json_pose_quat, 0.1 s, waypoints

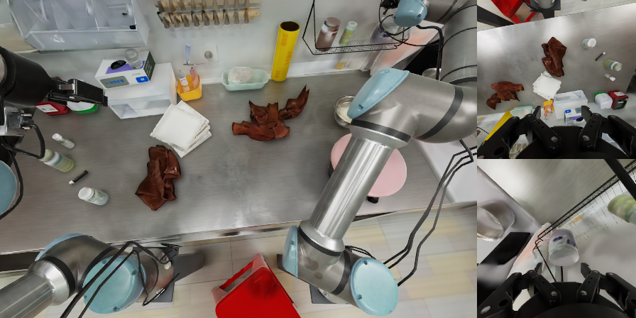R 923 -619 303, 51 -36 -78, 56 83 -1, 87. L 375 356 415, 47 -1 -88, 3 100 0, 88. Camera 77 10 746, 43 1 -90, 1 -100 0
{"right": {"position": [0.923, -0.619, 0.303], "rotation": [0.313, 0.275, 0.903, -0.103], "gripper": 0.087}, "left": {"position": [0.375, 0.356, 0.415], "rotation": [0.243, 0.016, 0.970, -0.003], "gripper": 0.088}}

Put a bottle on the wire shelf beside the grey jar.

{"right": {"position": [0.917, -0.620, 0.305], "rotation": [0.313, 0.267, 0.906, -0.101], "gripper": 0.074}}
